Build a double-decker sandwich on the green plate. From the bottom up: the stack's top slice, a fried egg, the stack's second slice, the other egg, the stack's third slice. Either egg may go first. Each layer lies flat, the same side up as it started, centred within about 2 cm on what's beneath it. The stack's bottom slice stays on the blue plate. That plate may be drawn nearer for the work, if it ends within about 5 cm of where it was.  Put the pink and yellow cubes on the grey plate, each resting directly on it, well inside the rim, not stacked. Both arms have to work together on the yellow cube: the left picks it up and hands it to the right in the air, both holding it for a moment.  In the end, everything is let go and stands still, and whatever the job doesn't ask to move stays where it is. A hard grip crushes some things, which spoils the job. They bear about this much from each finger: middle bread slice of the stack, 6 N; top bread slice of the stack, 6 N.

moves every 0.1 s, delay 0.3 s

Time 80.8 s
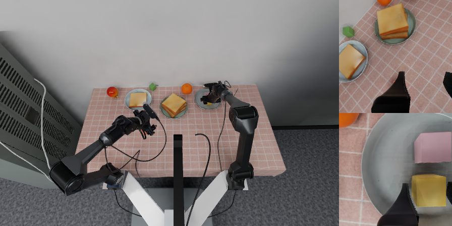C558 R559738414495595531599500515056 L473698358536580548560519423059

R503463480508500501500
R503462475510500501500
R503470477508500501500
R502476477508500502500
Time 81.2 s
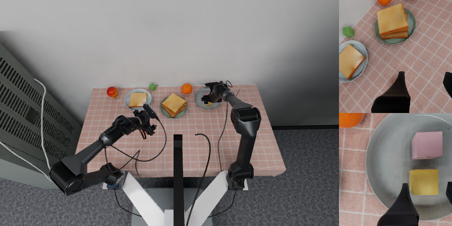C558 R560731411495593535599500515056 L473698358536580548560519423059

R502481478508500501500
R502484479508500501500
R502486482507500501500
R502488486506500501500
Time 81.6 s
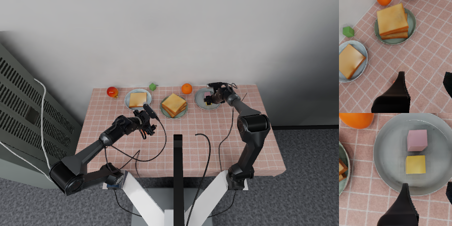C558 R561722403494590543599500515056 L473698358536580548560519423059

R501490489505500501500
R500492490504499501500
R500493491504500501500
R500493491504500500500
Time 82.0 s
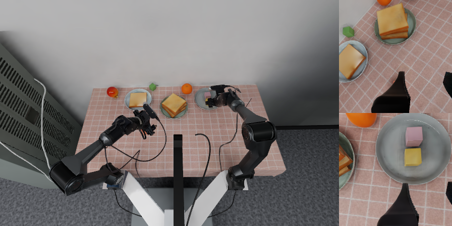C558 R562719399493588548599500515056 L473698357536580548560519423059

R500493491504500501500
R500493491504500501500
R500494494
R499496496
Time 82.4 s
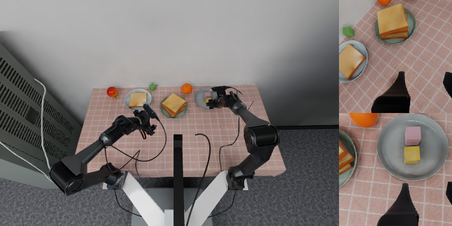C558 R562717396493586550599500515056 L473698357536580548560519423059

R499497498
R499497498
R499497498
R499497498
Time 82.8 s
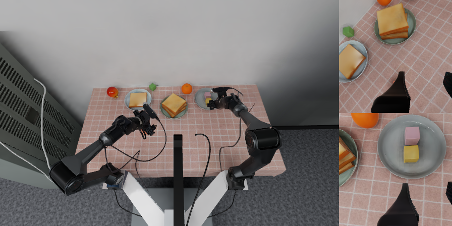C558 R563716395492585552599500515056 L473698357536580548560519423059

R499498499
hold
hold
hold
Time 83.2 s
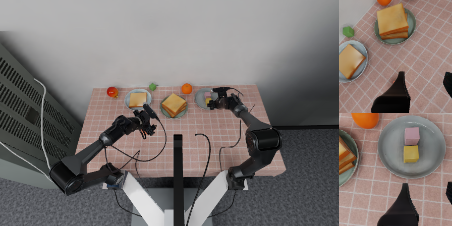C558 R563715394492585553599500515056 L473698357536580548560519423059

hold
hold
hold
hold
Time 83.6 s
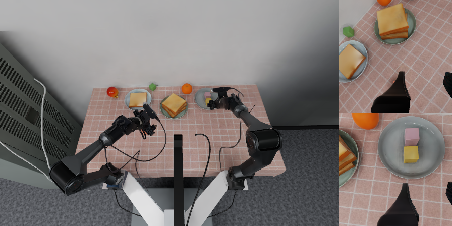C558 R563715394492584553599500515056 L473698357536580548560519423059

hold
hold
hold
hold
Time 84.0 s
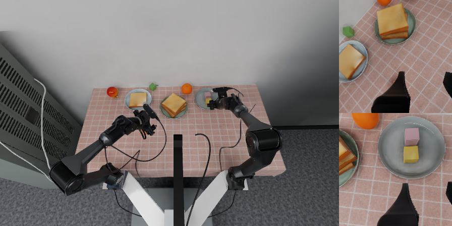C558 R563715394492584553599500515056 L473698357536580548560519423059

hold
hold
hold
hold
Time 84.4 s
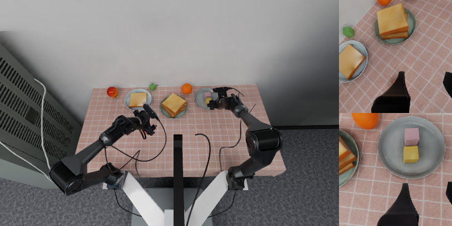C558 R563715394492584553599500515056 L473698357536580548560519423059

done
